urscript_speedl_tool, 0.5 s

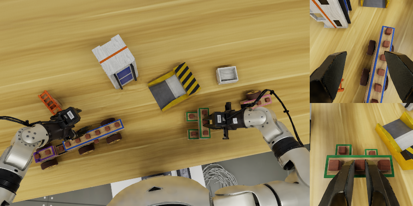R 158 793 98, -71 70 1, -3 -4 100, 13. L -203 733 99, 51 77 38, 58 1 -81, 51. Camera 894, 0 98 20, 100 0 0

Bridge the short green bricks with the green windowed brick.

speedl(in_tool([-0.011, 0.001, 0.011, 0.00, 0.00, 0.00]), a=5) # right
rq_move(255) # right
speedl(in_tool([0.000, 0.000, 0.000, 0.00, 0.00, 0.00]), a=5) # left
rq_move(92) # left
